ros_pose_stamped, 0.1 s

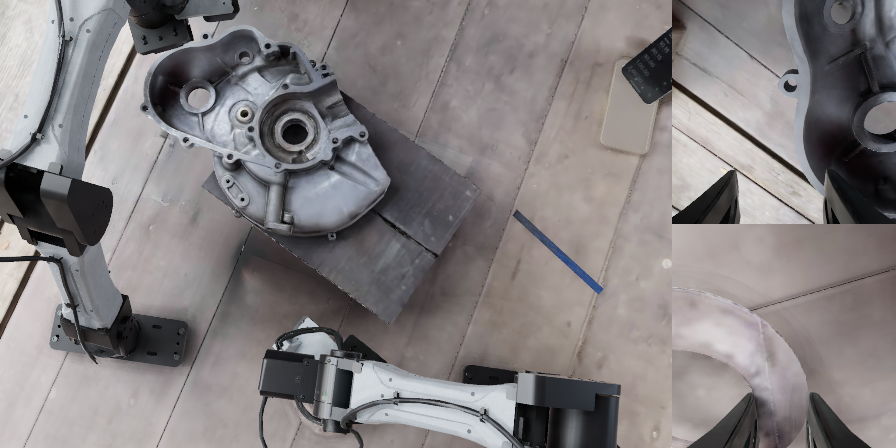R -7 -40 45, -1 -5 -100, 87 -50 2, 26. L 416 261 209, 17 -1 -99, -90 -40 -15, 43. Camera 57 -12 1066, 15 2 -99, 15 -99 0
right_pose: {position: {x: -0.0066, y: -0.0396, z: 0.0455}, orientation: {x: 0.866, y: 0.500, z: -0.015, w: 0.021}}
right_gripper: {position: 0.0263}
left_pose: {position: {x: 0.4164, y: 0.2613, z: 0.2094}, orientation: {x: -0.834, y: 0.546, z: -0.074, w: 0.043}}
left_gripper: {position: 0.0432}

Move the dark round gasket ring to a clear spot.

right_pose: {position: {x: -0.0052, y: -0.0318, z: 0.0321}, orientation: {x: 0.866, y: 0.500, z: -0.005, w: 0.005}}
right_gripper: {position: 0.0220}
left_pose: {position: {x: 0.4164, y: 0.2614, z: 0.2097}, orientation: {x: -0.834, y: 0.546, z: -0.074, w: 0.044}}
left_gripper: {position: 0.0425}
